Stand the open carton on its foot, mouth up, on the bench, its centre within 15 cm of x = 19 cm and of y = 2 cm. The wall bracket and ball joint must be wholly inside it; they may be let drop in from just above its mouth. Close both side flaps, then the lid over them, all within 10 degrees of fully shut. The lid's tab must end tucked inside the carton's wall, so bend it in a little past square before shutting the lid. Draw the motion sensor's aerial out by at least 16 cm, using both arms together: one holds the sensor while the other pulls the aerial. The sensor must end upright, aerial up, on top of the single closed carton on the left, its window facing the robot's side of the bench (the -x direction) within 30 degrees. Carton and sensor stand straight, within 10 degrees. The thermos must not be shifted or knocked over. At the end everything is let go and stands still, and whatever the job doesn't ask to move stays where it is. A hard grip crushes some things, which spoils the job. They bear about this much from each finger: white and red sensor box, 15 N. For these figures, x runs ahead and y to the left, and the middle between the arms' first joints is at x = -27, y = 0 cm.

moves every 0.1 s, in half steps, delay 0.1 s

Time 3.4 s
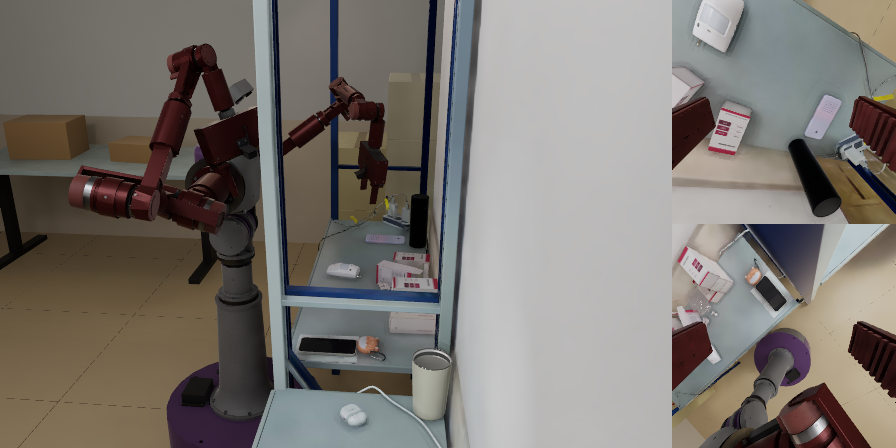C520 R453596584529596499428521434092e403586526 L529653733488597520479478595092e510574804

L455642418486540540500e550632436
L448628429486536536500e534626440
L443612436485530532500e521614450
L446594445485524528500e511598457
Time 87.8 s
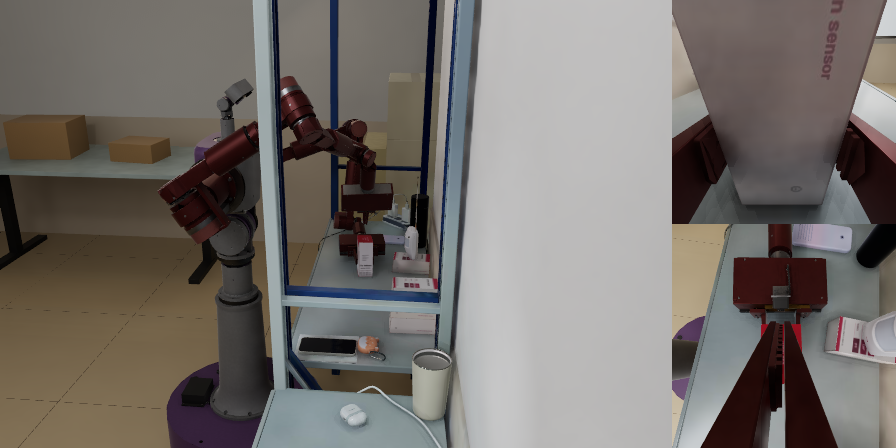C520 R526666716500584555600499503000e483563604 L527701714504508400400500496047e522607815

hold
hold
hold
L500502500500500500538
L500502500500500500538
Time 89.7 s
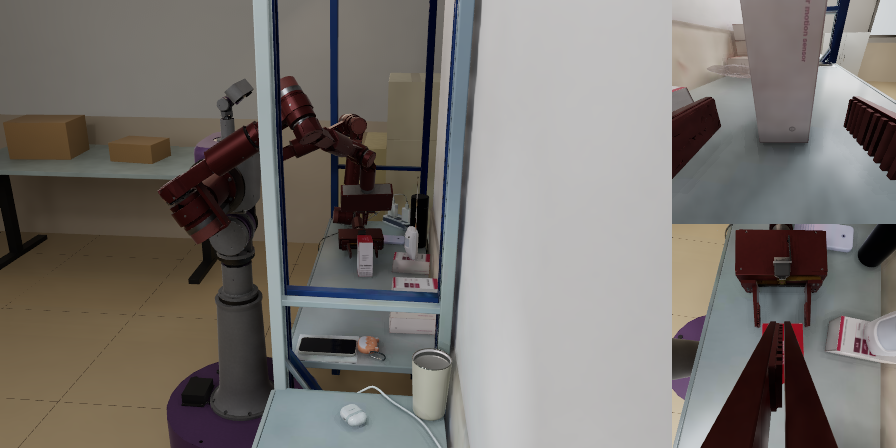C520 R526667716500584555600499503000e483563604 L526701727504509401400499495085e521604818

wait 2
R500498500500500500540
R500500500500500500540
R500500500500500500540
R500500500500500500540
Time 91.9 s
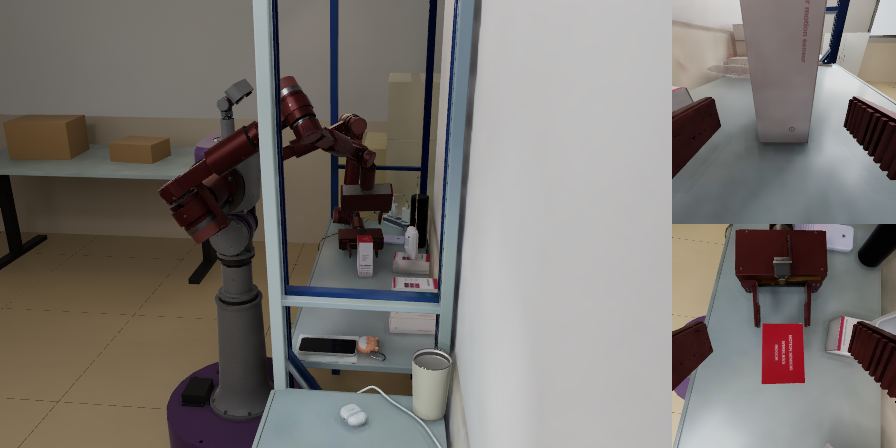C520 R526667716499584555600499503092e483563604 L526701727504509401400499495085e521604818

done
